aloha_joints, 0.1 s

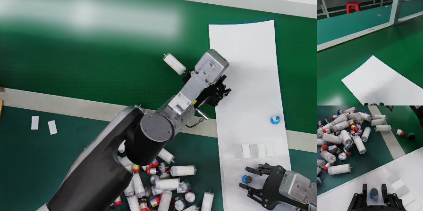R joints -48 39 12 -122 13 11 40, 260 -176 36, 46 68 -57, 83 -56 0, 29. L joints -39 10 62 -81 -40 38 3, 484 -144 64, 49 -65 -58, -79 -61 2, 23. Camera 271 16 955, 19 -3 -98, -18 -98 0
[-0.685, 0.174, 1.077, -1.413, -0.703, 0.668, 0.058, 0.33, -0.829, 0.682, 0.210, -2.138, 0.228, 0.187, 0.700, 0.42]

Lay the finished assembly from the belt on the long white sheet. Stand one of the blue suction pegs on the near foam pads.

[-0.820, 0.080, 1.187, -1.229, -0.661, 0.584, -0.176, 0.00, -0.826, 0.681, 0.205, -2.132, 0.225, 0.182, 0.698, 0.50]
